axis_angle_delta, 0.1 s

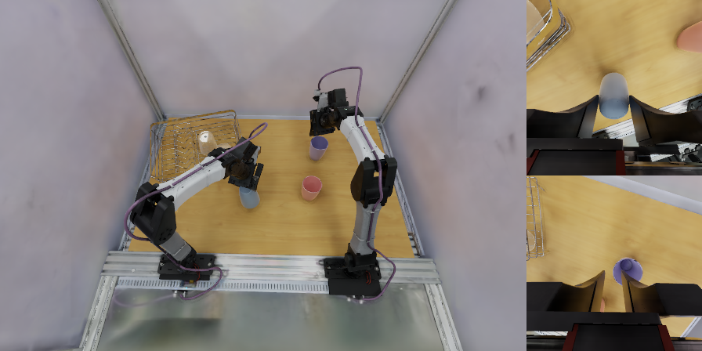R 516 -185 170, 56 31 -77, 34 -93 -13, 33. L 275 87 128, 33 -25 -91, -33 -93 13, 61. Camera -170 16 945, 52 1 -86, 3 -100 0

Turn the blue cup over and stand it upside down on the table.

right position: -0.7 -0.1 -2.5; rotation: -0.92 0.33 0.23 6.9; gripper: 3.4
left position: 0.4 -0.1 -0.6; rotation: 0.98 -0.13 0.17 6.1; gripper: 2.0
